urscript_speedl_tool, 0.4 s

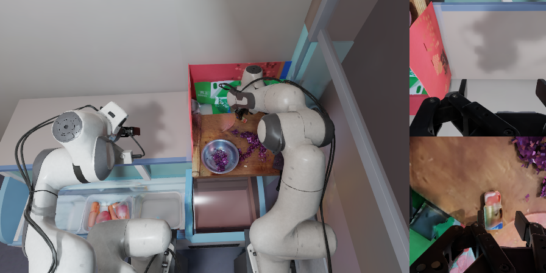R 191 1088 775, -2 100 -1, -74 -2 -67, 46. L -313 731 448, 0 88 48, -100 2 -3, 87. Camera 1136, -2 86 51, 100 2 0

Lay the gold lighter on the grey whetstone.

speedl(in_tool([0.000, -0.001, 0.002, 0.00, -0.02, 0.05]), a=5) # right
rq_move(122) # right
speedl(in_tool([0.000, 0.000, 0.000, 0.00, 0.00, 0.00]), a=5) # left
rq_move(1) # left
